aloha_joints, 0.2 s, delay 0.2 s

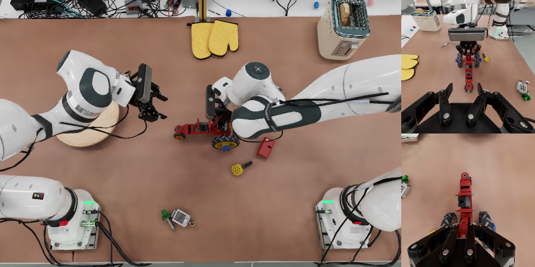R joints 31 12 23 -133 13 156 -47, 307 -44 128, -3 27 -96, 100 1 -3, 17. L joints -5 -21 -36 -151 -73 137 104, 318 151 246, -2 -64 -77, -100 0 2, 70. Camera -84 15 1045, 36 1 -93, -1 -100 -1
[-0.083, -0.374, -0.628, -2.638, -1.266, 2.386, 1.810, 0.78, 0.543, 0.213, 0.405, -2.328, 0.226, 2.719, -0.822, 0.19]

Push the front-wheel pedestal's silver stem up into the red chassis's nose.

[-0.083, -0.374, -0.628, -2.638, -1.266, 2.386, 1.810, 0.78, 0.563, 0.265, 0.382, -2.290, 0.180, 2.732, -0.803, 0.00]
